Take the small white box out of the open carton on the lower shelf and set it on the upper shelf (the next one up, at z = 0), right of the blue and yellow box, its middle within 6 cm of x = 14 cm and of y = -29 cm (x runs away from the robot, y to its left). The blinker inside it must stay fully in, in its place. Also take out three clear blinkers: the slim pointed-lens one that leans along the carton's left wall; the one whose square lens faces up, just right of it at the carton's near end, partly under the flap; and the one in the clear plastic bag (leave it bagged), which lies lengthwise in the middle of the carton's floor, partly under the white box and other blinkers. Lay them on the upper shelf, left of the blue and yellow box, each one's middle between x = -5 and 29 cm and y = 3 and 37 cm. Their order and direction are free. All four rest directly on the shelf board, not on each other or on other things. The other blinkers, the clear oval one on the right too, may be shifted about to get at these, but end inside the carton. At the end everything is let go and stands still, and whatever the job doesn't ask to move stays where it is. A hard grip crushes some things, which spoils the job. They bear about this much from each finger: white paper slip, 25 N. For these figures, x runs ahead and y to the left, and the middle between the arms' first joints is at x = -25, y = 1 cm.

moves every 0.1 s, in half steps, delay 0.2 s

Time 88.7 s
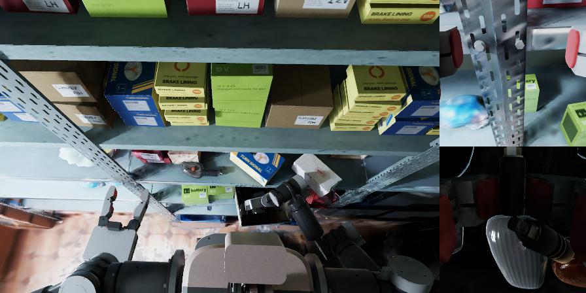C567 R536848319494599515598503520017e587762265 L412760312509529595599505489106e349705220

hold
hold
hold
R500500500500500500505
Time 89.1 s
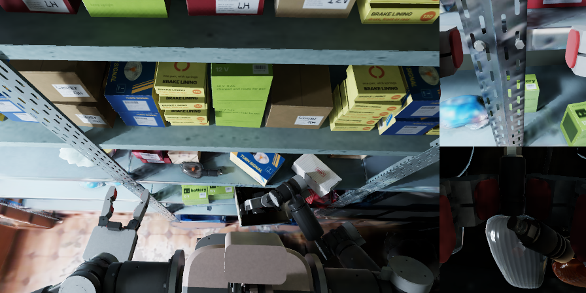C567 R536848319494599515598503520018e587762265 L412760312509529595599505489106e349705220

hold
R500500500500500500506
hold
R500500500500500500505
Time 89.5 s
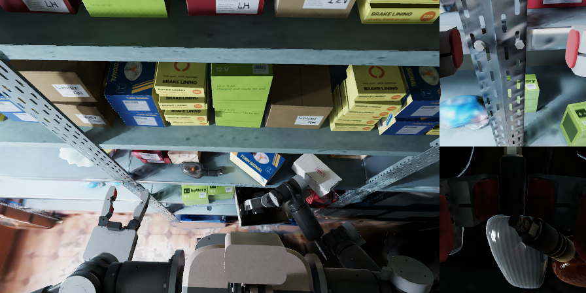C567 R536848319494599515598503520018e587762265 L412760312509529595599505489106e349705220

hold
hold
hold
hold
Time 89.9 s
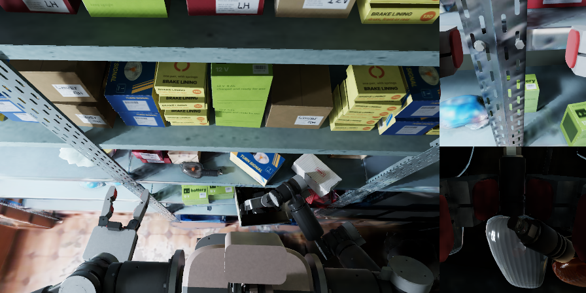C567 R536848319494599515598503520019e587762265 L412760312509529595599505489106e349705220

R500500500500500500505
hold
R500500500500500500505
hold
